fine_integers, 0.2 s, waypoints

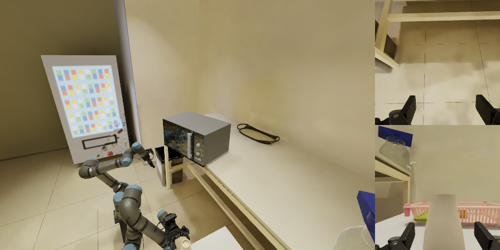R 306 -513 79, 10 -96 24, -99 -10 0, 87. L 367 344 68, 48 0 -88, 0 -100 0, 87. Camera 45 -1107 1091, 41 83 -37, 89 -45 0
30640,-51296,7902,10921,-9812,13939,8748,36738,34420,6765,-30427,37,-7790,8740

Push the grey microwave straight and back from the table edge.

30518,-50784,9097,10960,-9787,14019,8760,36739,34420,6768,-30428,38,-7791,8743
